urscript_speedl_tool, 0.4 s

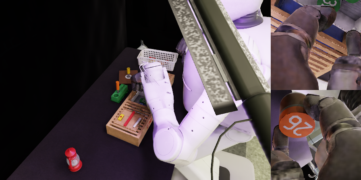R 313 631 932, 27 89 -37, 95 -18 26, 30, tips -48 -76 199, -47 -115 200, -26 -77 96, -5 -81 91, 14 -87 80. L 51 692 779, 8 99 5, -77 3 64, 21, tips -41 81 194, -41 110 194, -22 72 103, -2 75 100, 16 82 88. Camera 804, 0 66 75, 100 -1 0

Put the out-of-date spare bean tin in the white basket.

speedl(in_tool([0.094, -0.029, -0.015, 0.08, 0.21, 0.11]), a=5) # right
rq_move(226) # right
set_thumb([0.000, 0.000, 0.000]) # right
set_index([0.000, 0.000, 0.000]) # right
set_middle([0.000, 0.000, 0.000]) # right
set_ring([0.000, 0.000, 0.000]) # right
set_little([0.000, 0.000, 0.000]) # right
speedl(in_tool([0.000, 0.000, 0.000, 0.00, 0.00, 0.00]), a=5) # left
rq_move(197) # left
set_thumb([0.000, 0.000, 0.000]) # left
set_index([0.000, 0.000, 0.000]) # left
set_middle([0.000, 0.000, 0.000]) # left
set_ring([0.000, 0.000, 0.000]) # left
set_little([0.000, 0.000, 0.000]) # left
